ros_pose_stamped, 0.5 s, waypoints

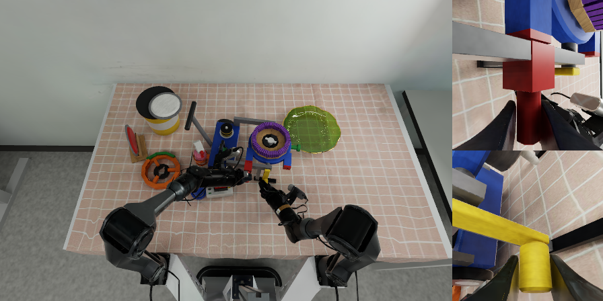R 283 -89 56, 83 37 -42, -10 -64 -76, 24. L 284 -17 122, 23 -76 -60, -10 -63 77, 18. Camera -42 36 947, 47 2 -88, 1 -100 -2
right_pose: {position: {x: 0.2826, y: -0.0889, z: 0.0561}, orientation: {x: -0.809, y: 0.236, z: -0.409, w: 0.350}}
right_gripper: {position: 0.0238}
left_pose: {position: {x: 0.2838, y: -0.0170, z: 0.1220}, orientation: {x: 0.895, y: 0.004, z: 0.126, w: 0.428}}
left_gripper: {position: 0.0180}

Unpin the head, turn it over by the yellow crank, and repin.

right_pose: {position: {x: 0.2826, y: -0.0890, z: 0.0561}, orientation: {x: -0.805, y: 0.243, z: -0.409, w: 0.355}}
right_gripper: {position: 0.0454}
left_pose: {position: {x: 0.2853, y: -0.0172, z: 0.1217}, orientation: {x: 0.896, y: 0.010, z: 0.127, w: 0.426}}
left_gripper: {position: 0.0396}
